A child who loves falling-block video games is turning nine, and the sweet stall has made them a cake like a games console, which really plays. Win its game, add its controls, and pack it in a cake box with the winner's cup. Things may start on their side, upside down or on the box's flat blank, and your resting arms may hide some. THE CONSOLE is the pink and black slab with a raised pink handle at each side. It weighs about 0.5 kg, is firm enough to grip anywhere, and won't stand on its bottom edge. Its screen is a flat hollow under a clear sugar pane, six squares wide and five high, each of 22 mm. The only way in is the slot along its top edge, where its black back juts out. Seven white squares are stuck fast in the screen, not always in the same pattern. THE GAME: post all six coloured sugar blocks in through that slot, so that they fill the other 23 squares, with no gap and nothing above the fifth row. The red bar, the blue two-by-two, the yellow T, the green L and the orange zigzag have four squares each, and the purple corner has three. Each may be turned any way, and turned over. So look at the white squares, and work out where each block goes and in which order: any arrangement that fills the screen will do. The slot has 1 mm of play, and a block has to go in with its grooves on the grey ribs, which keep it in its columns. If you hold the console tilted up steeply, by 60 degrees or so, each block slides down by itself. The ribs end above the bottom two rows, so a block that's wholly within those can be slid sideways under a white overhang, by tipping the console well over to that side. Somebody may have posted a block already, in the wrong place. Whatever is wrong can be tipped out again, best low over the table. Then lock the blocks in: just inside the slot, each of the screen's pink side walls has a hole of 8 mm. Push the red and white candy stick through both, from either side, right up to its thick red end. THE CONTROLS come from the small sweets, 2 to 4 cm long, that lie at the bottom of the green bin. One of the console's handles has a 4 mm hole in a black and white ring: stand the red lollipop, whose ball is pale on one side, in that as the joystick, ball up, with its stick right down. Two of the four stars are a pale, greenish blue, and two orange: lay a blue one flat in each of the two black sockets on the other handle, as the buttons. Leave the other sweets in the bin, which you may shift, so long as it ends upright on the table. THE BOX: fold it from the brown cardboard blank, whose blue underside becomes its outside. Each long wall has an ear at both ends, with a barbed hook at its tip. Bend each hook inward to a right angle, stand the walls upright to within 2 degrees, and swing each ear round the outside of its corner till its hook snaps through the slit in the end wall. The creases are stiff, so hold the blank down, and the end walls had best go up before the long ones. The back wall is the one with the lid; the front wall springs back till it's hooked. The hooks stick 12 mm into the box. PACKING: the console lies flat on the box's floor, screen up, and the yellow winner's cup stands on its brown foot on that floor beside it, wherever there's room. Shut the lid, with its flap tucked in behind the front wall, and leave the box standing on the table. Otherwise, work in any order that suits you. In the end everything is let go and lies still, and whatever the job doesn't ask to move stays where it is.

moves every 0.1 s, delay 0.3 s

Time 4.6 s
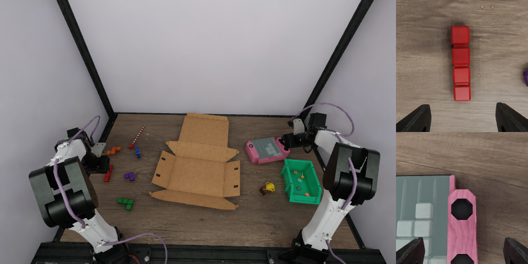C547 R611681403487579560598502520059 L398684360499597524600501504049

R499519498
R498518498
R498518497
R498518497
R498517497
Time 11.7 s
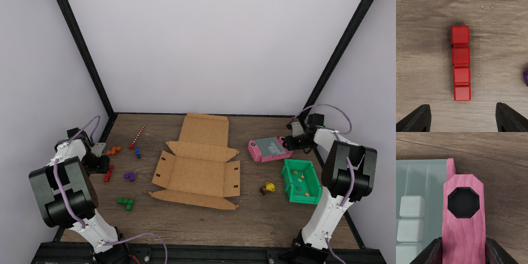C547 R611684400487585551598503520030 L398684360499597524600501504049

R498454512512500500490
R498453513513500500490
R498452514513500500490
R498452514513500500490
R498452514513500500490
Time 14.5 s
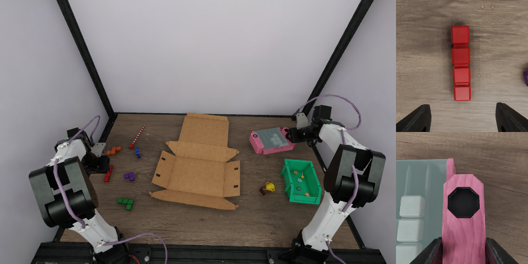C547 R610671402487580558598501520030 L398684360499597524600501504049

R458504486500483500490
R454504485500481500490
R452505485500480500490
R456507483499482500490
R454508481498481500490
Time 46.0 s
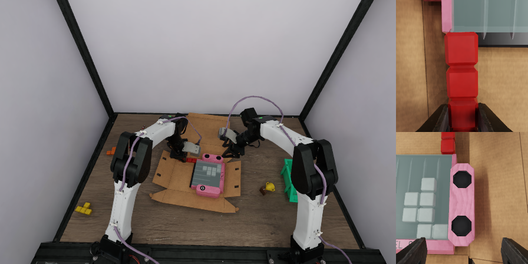C547 R529676382439579507515503599056 L485694381525597498486502401020

L513509494497500500500
L514509493497501500500
L513509494
L510509495
L507508496
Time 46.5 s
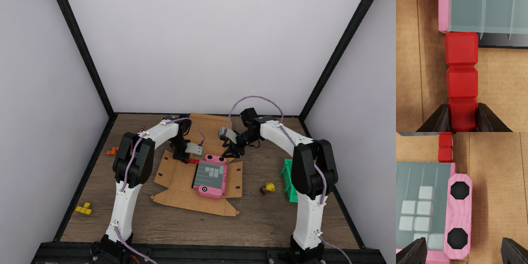C547 R529676382439579507515503599056 L488694380524597498486501401020

L506508497
L505508497
L505508497
L505508497
L505508497
L505508497
L505507497
L505506496
L504503497
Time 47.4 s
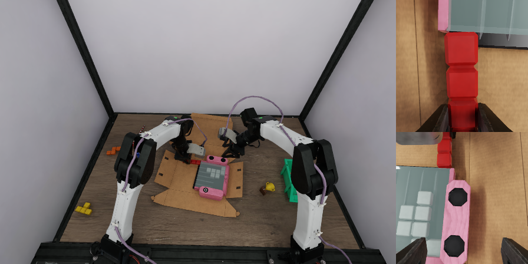C547 R529676382439579507515503599056 L490695380523597497485501401020

L503500498
hold
hold
L499498501
L499498501
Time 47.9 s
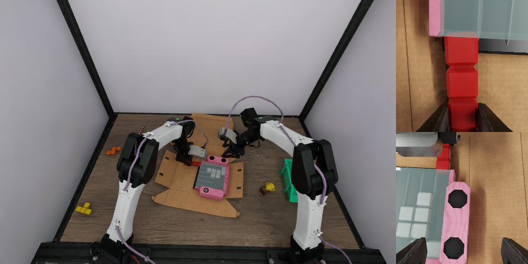C547 R529676382439579507515503599056 L491697378523597495484498401020

L500498501
L499498501
L499498501
L499498501
L500498501
L499498501
L500498501
L500498501
L499498501
L503498500
L507498499
L507498499
L509497498
L510497499501499499500
L509497499
L510496499
L511496499
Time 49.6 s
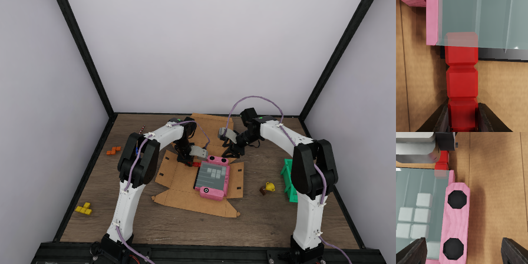C547 R529676382439579507515503599056 L493697378523597494485498401020

L510496500
L508496501
L505496502
L503496502
L502496503
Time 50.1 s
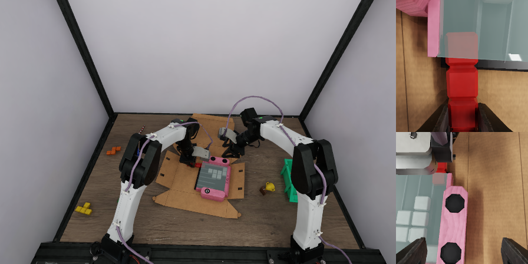C547 R529676382439579507515503599056 L495697376523597494486498401020

L502496503
L502496503
L502496503
L502496503
L502496503
L501497502
L501497502
L500498502
L500498502
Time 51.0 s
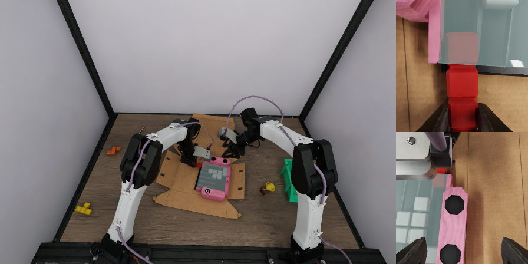C547 R529676382439579507515503599056 L497697376523597495485498401020

L500498502
L499498501
L499498501
hold
L499498501
L499499501
L499499501
L499499501
hold
L499498501
L499498501
hold
L500499501500499500514
L500499501500499500513
L500499501500499500510
L497501500
L496502500
L495502500
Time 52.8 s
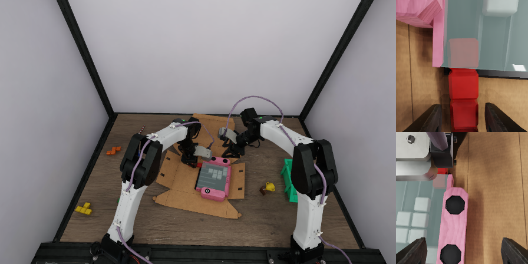C547 R529676382439579507515503599056 L498696377525597495485499401032

L484501502
L472499503501498502500
L462498503501498502500
L453496502501498503500
L458500501501499503500
L467506499501501503500
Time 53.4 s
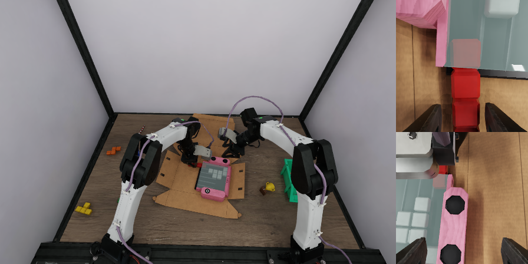C547 R529676382439579507515503599056 L496696377526596495487498401032

L479509495500503503495
L485509494500503503495
L489505495500502503490
L489504495500502503490
L489504495500501503490
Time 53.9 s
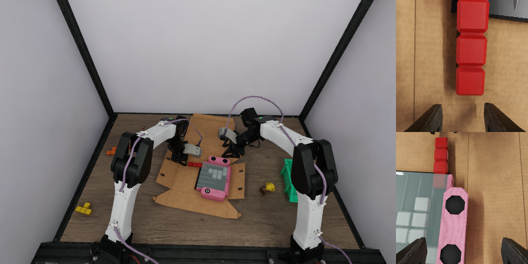C547 R529676382439579507515503599056 L486696379526596496490499401030

L489504495500501503490
L489504494499501503491
L489503494499501503493
L489503494499501503495
L489503494499501503495
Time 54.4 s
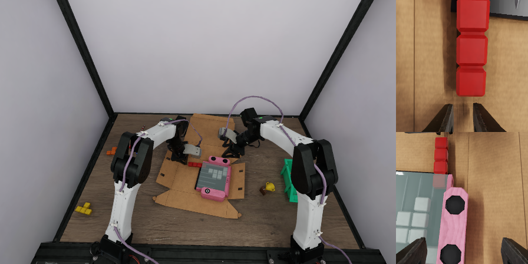C547 R529676382439579507515503599056 L486696379526596497489499401012

L489503494499501503500
L489502495
L491500497
L494498499
L503499497
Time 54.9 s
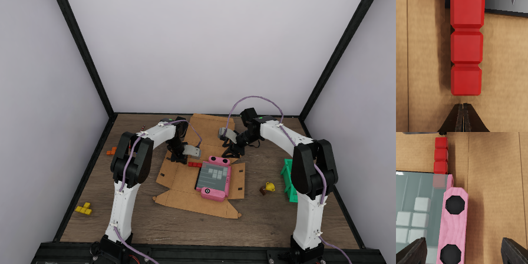C547 R529676382439579507515503599056 L485697378526597495489498401000

L511500495501501502500
L516501495
L520501495
L522501496
L521500498
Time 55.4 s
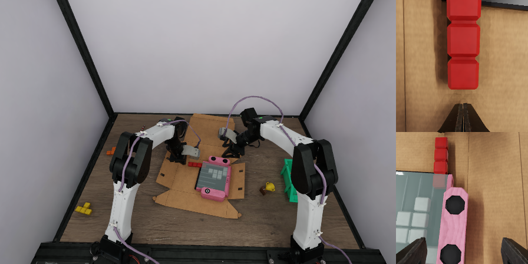C547 R529676382439579507515503599056 L485697378526597495488498401000

L521500501
L522500503
L523500504501498502500
L523503503500498502500
L521507501499498503500
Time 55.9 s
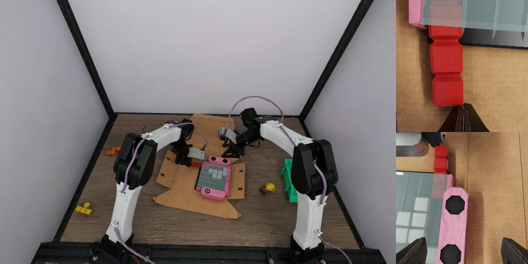C547 R529676382439579507515503599056 L492697375525597495486498401000

L517511499498497503500
L513513498497497504500
L509513498497497504500
L509513498497498504500
L509513497497498504500
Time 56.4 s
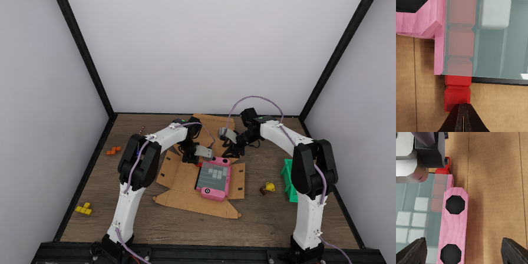C547 R529676382439579507515503599056 L499694376527596498485502401000

L511513497498498504500
L512513497498498504500
L509513498497498504500
L506514499497498504500
L503514500497498504500
